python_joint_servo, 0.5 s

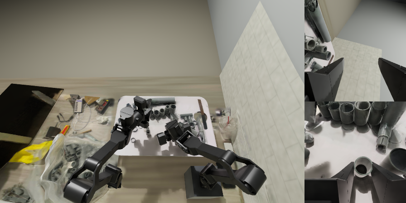R joints 42 74 25 0 14 16, 258 -59 36, 65 24 -72, 35 -94 0, 22. L joints -22 68 28 28 14 -98, 334 49 192, 79 -58 -20, 27 4 96, 53. Camera -114 30 914, 54 1 -84, 0 -100 -2
right.servo_j([0.726, 1.283, 0.433, 0.002, 0.248, 0.278])
right.gripper.move(0.022)
left.servo_j([-0.390, 1.187, 0.495, 0.486, 0.238, -1.714])
left.gripper.move(0.053)

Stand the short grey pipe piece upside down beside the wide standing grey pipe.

right.servo_j([0.724, 1.259, 0.457, -0.045, 0.246, 0.276])
right.gripper.move(0.034)
left.gripper.move(0.054)
